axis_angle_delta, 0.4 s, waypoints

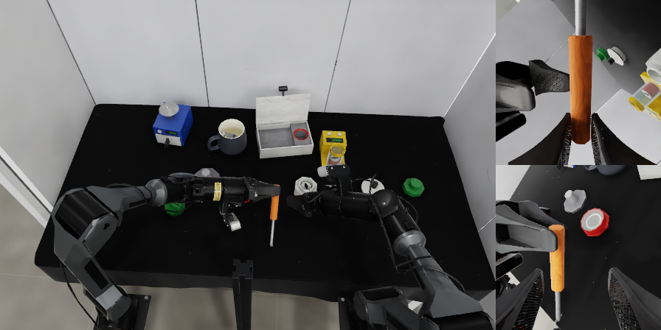R 216 -133 181, 42 71 -56, 47 -70 -53, 54. L 241 -69 172, 13 -96 -23, 64 26 -73, 15. Camera -243 -19 961, 58 1 -81, 2 -100 0

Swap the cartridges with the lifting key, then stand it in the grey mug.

right position: -2.8 0.9 -0.8; rotation: 0.41 0.60 0.68 7.3; gripper: 5.6
left position: -0.6 -0.9 0.4; rotation: -0.23 -0.20 -0.95 6.0; gripper: 0.0
